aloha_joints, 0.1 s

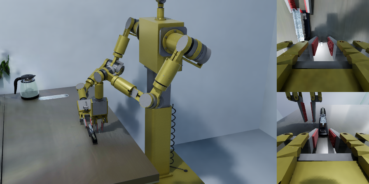R joints -66 91 -134 42 -79 48 -108, 477 34 17, 6 91 -40, 100 -6 0, 28. L joints -119 -94 146 -87 -29 97 34, 431 121 27, -2 -19 -98, -100 7 0, 25. Torso joints 233. Base. Camera 815 1782 872, -33 -88 -34, -94 35 0
[-2.076, -1.637, 2.540, -1.526, -0.507, 1.698, 0.585, 0.31, -1.160, 1.582, -2.341, 0.737, -1.380, 0.835, -1.887, 0.34, 0.233, 0.000, 0.000, 0.000]

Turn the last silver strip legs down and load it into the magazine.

[-2.071, -1.633, 2.543, -1.539, -0.505, 1.703, 0.580, 0.32, -1.160, 1.582, -2.341, 0.737, -1.380, 0.835, -1.887, 0.20, 0.233, 0.000, 0.000, 0.000]
